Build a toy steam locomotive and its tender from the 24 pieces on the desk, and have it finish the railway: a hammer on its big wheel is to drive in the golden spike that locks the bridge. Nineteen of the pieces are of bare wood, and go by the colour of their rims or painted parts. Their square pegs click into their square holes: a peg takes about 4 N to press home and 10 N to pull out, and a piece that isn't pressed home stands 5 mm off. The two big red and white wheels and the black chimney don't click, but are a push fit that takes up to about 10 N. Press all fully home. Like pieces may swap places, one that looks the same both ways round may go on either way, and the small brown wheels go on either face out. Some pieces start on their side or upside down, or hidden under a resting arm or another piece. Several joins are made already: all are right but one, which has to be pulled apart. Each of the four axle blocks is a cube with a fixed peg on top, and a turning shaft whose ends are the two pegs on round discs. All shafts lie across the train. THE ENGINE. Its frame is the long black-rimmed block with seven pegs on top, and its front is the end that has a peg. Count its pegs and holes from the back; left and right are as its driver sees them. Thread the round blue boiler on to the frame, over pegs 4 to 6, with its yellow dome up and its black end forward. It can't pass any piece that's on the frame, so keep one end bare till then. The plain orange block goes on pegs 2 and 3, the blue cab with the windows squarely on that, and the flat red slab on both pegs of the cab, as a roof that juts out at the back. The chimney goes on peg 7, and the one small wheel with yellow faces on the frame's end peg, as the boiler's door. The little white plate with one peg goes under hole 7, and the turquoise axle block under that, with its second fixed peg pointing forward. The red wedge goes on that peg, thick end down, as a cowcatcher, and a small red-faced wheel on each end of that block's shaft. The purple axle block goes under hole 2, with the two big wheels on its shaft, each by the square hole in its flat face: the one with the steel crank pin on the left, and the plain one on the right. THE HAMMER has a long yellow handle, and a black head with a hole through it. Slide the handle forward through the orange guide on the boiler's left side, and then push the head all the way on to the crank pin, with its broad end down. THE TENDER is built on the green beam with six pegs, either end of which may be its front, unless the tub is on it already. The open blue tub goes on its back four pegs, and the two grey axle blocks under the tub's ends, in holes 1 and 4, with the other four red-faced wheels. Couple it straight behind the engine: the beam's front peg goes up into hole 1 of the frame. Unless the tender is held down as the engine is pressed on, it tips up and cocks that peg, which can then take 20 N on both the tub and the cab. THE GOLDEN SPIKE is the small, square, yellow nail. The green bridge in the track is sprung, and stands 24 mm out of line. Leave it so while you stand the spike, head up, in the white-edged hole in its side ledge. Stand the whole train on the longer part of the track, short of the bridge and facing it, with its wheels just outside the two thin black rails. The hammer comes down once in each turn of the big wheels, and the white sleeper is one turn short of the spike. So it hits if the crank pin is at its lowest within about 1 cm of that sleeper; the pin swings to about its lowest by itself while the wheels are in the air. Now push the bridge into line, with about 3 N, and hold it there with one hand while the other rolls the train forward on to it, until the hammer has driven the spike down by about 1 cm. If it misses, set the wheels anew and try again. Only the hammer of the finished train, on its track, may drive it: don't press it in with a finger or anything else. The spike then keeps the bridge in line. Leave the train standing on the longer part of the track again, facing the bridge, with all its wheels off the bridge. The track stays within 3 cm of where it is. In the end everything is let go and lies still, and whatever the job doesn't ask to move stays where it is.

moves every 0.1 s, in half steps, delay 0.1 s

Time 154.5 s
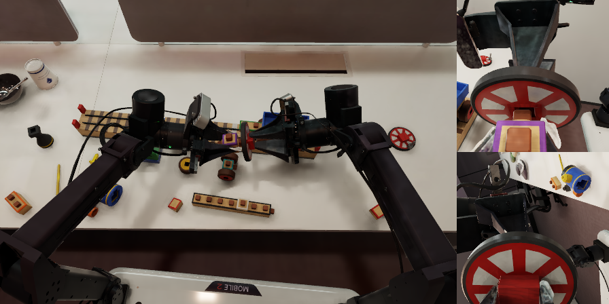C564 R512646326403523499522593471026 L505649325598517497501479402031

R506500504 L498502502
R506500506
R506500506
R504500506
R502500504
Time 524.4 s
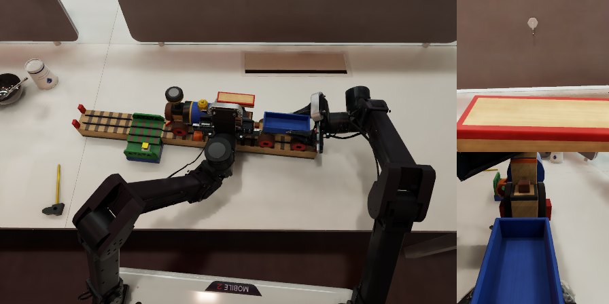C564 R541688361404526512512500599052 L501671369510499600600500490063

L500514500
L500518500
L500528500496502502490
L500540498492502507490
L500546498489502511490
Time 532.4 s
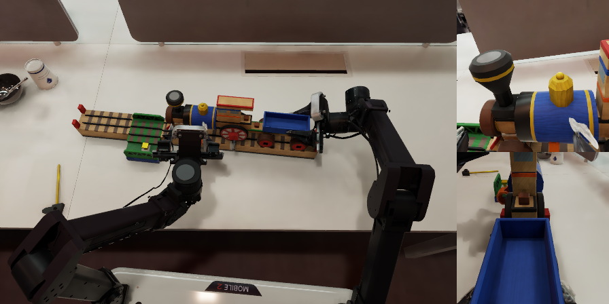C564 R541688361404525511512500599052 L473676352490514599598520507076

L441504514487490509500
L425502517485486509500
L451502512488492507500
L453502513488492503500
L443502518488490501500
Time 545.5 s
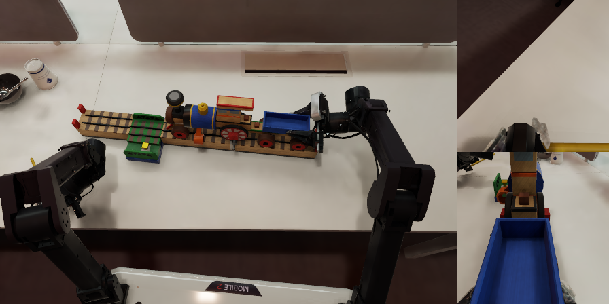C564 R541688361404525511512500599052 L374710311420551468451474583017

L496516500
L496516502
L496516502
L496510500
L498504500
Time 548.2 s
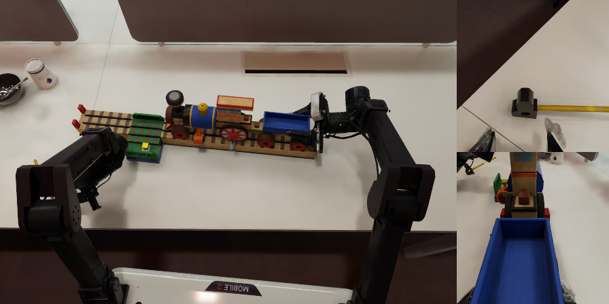C564 R541688361404525511512500599052 L388699313421552468450474582037

L529430430494482474500
L521450434496482474500
L518470445502482470500
L518480451508484465500
L519488453509486461500
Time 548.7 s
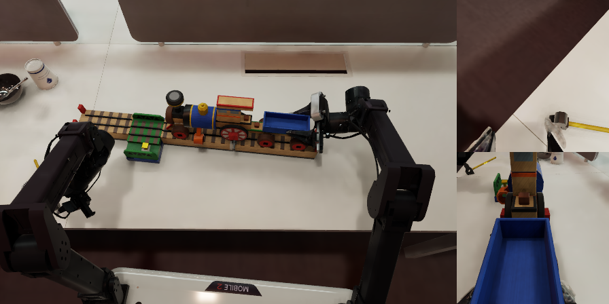C564 R541688361404525511512500599052 L392687301435565461436481574037

L521494452507490457500
L523502454503492454500
L523506460503496452500
L526510466500500450500
L526512472500502450500
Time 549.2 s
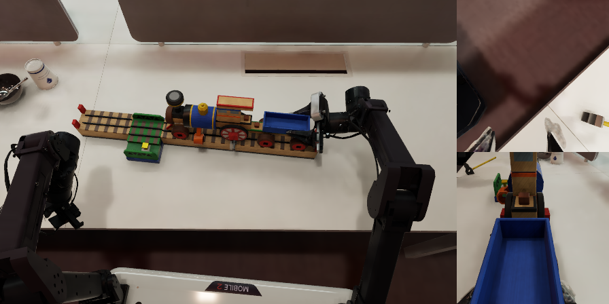C564 R541688361404525511512500599052 L395686291462584462426497568037

L527516480500504450500
L525516484503506452500
L523516490504508452500
L522516496508508451500
L518516503510508451500
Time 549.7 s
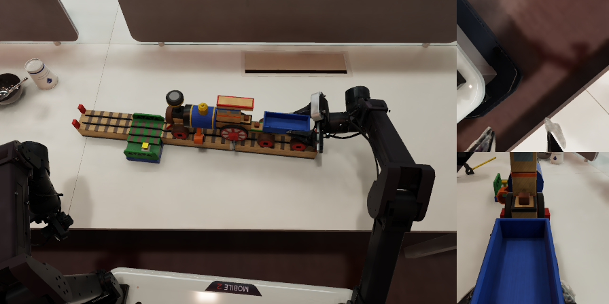C564 R541688361404525511512500599052 L399689287492593464431521569037

L517518509510508451500
L509518517515508457500
L504518524521506460500
L489522537530506466500
L477526546534506467500
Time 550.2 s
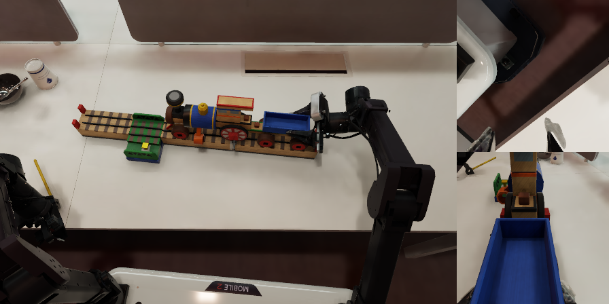C564 R541688361404525511512500599052 L400693288521594474442534574037

L468528550540508471500
L462530551542508475500
L455528549545506479500
L451528548547506481500
L447526542547506485500
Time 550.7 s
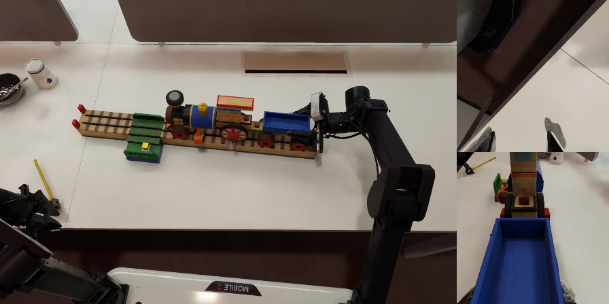C564 R541688361404525511512500599052 L389701298539592501451520585037

L445524540549506488500
L464512531534504494500
L468508526532502496500
L466504525534500496500
L463506521534500496500
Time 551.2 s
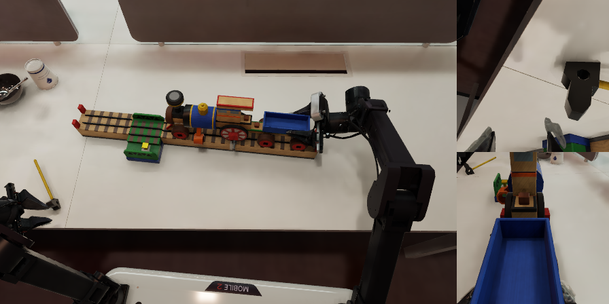C564 R541688361404525511512500599052 L379705302544587523453500588037

L467500518532500498500
L475496518530500500500
L477494516526498500500
L481492517524498500500
L485494515520498499500
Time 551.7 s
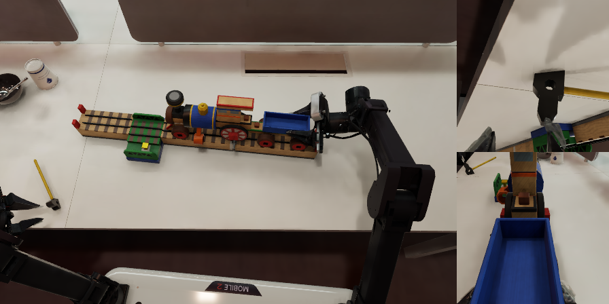C564 R541688361404525511512500599052 L373706303544582536453486587037

L483488513522498500500
L479482514526498500500
L485484513522498500500
L495490512514498497500
L501494512508498497500
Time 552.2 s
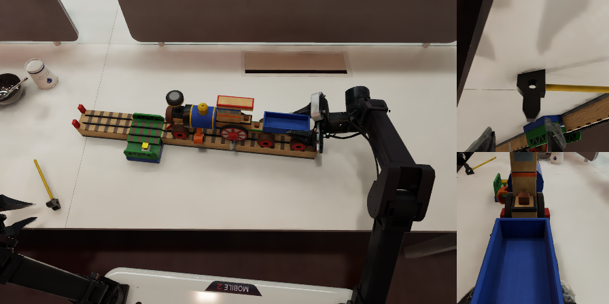C564 R541688361404525511512500599052 L370704304542579545453476585037

L501494510508498497500
L499494510508498497500
L499494510508498497500
L499496508506498498500
L500498504
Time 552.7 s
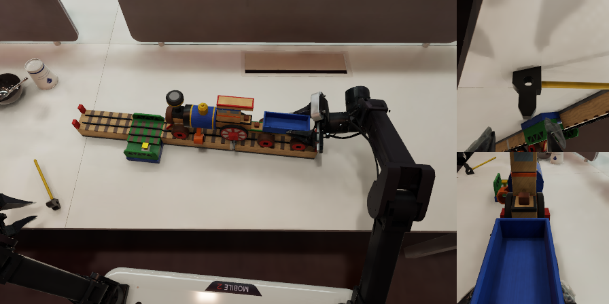C564 R541688361404525511512500599052 L370704305542577547453474584037

hold
hold
hold
hold
L509514511
L518528521
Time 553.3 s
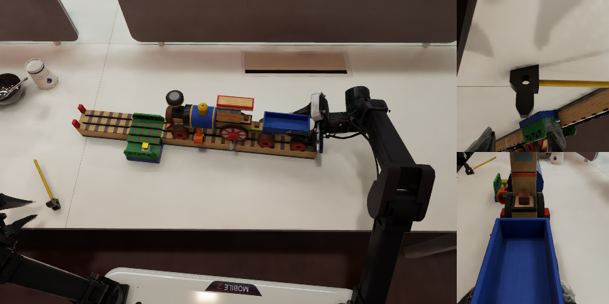C564 R541688361404525511512500599052 L370704305542576549452473584037

L518526521
L511520519
L509518515502498502500
L511518515
L507510512
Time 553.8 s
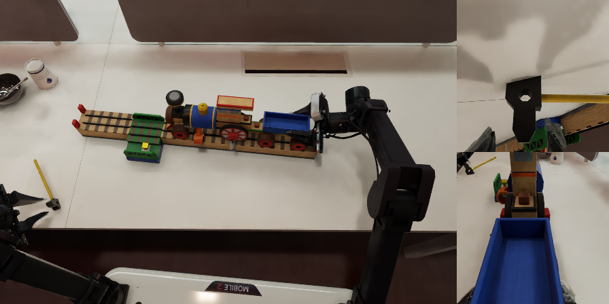C564 R541688361404525511512500599052 L374710309543576549453473584037

L505508510
L505508508
L507510510
L507510510
L507510510
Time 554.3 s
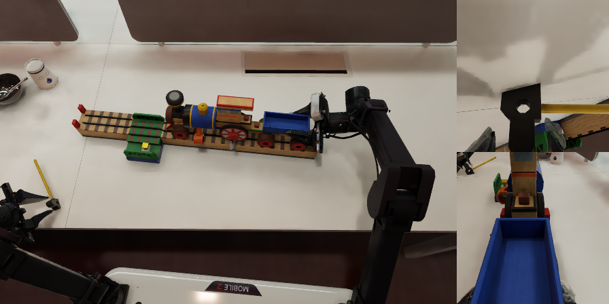C564 R541688361404525511512500599052 L375712311543576549453473584037

L505508508
L502504504
hold
hold
hold
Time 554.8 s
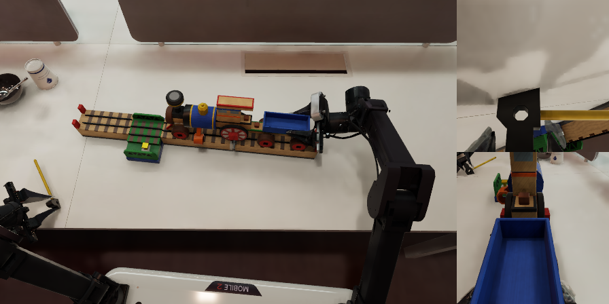C564 R541688361404525511512500599052 L376713312542576549453472584037

L502500502500498500462
L502500502500500500462
L500498500500500500476
L500498500500500500483
L500498500500500500483
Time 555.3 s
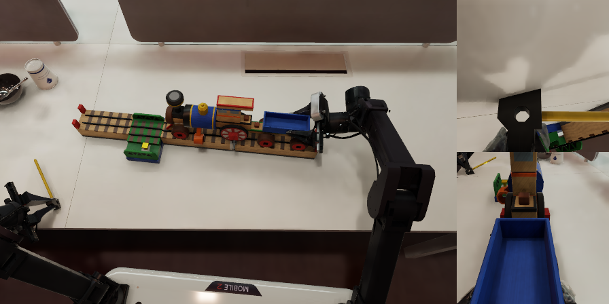C564 R541688361404525511512500599052 L376714312543576549452473584017

L500498500500500500483
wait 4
L500478500
L500456500
L506436500500504502490
L512430499500506504490
L524434502501518510490
L535442508499528514490
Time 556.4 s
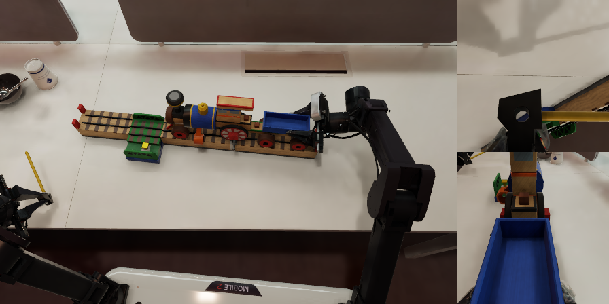C564 R541688361404525511512500599052 L377701313542576549455470584017

L543456507499538518490
L542464505501540520490
L540474505501540520490
L536478505504540522490
L534482506504542522490
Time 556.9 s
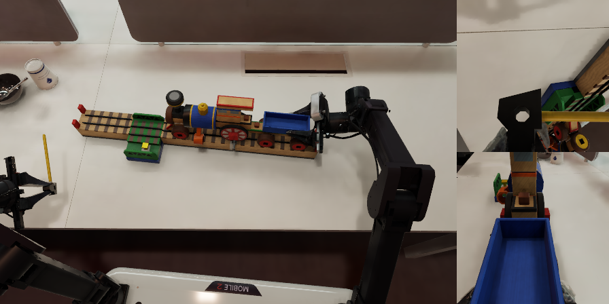C564 R541688361404525511512500599052 L386690316543581539484464592017

L534484504504542522490
L532488504504542522490
L530490502503542520490
L528492504503542520490
L528494502503542520490
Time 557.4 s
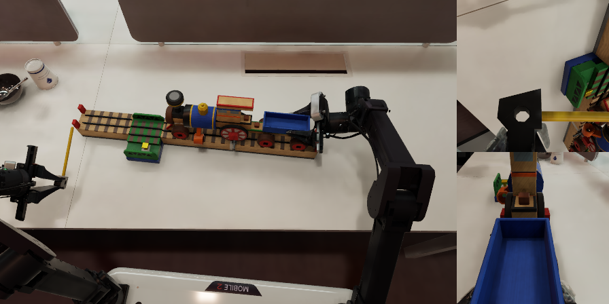C564 R541688361404525511512500599052 L396686317542586528523460589017

L526494504505542520490
L524494502505542520490
L524496504505542520490
L524498504505542520490
L522498504507542520490
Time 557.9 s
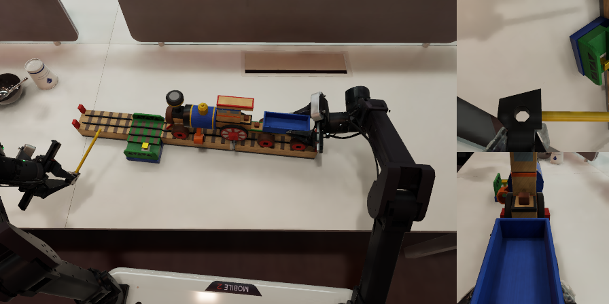C564 R541688361404525511512500599052 L403684318538590520552461576017

L520498505507542520490
L520498505507542520490
L521500507505544520490
L519500507507544520490
L517500509507542520490
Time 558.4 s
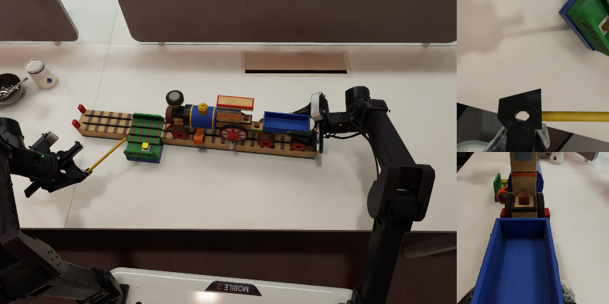C564 R541688361404525511512500599052 L410683319533593514578465552017

L517500509507542518490
L517500511507544518490
L517500511507544518490
L515502511509544519490
L515502513509544517490
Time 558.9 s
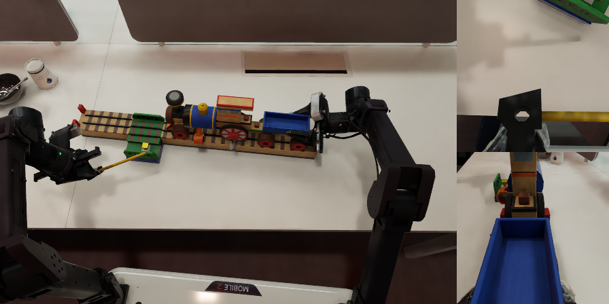C564 R541688361404525511512500599052 L415683320526596509594472521017

L515502515509544517490
L517502515507542518490
L517502515507542518490
L515502517509544517490
L515504517509544517490
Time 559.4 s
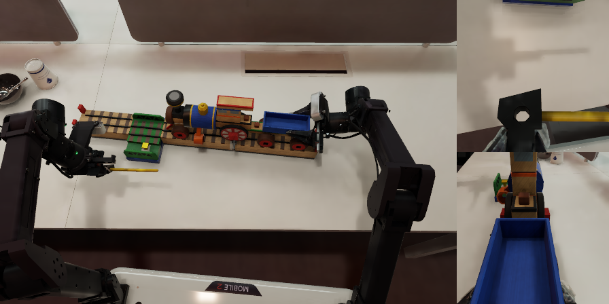C564 R541688361404525511512500599052 L421683322519598507598482487017

L517504519509544517490
L519502519509544517490
L519502519509544515490
L518502521509542515490
L518504521507540516490
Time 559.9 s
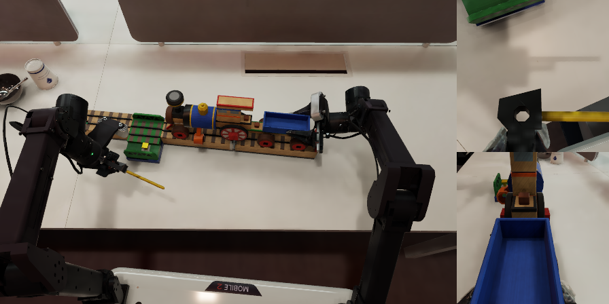C564 R541688361404525511512500599052 L427683325512599507588493454017

L515504519507536516490
L511506517507530514490
L509504515507524512490
L509504515505522510490
L509504515505520510490
